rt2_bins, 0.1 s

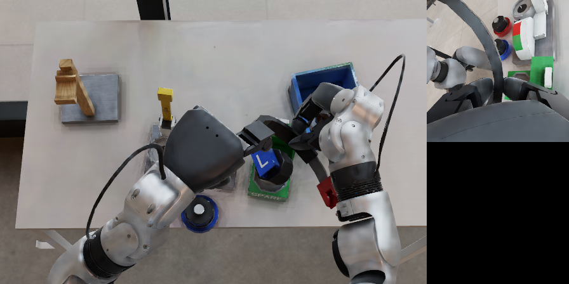R 356 -134 137, -41 70 -59, 81 -1 -58, 9, tips -23 79 126, -23 96 123, -56 47 56. L 279 -45 284, 16 -47 -87, 49 -73 48, 52, tips 13 47 127, 13 107 132, 44 34 51. Camera 39 1 1029, 34 -1 -94, -3 -100 0

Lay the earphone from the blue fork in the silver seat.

0 129 127 128 124 132 125 255 128 128 128 128 128 128 128 128 128 128 126 127 122 128 124 98 128 128 128 128 128 128 128 128 128
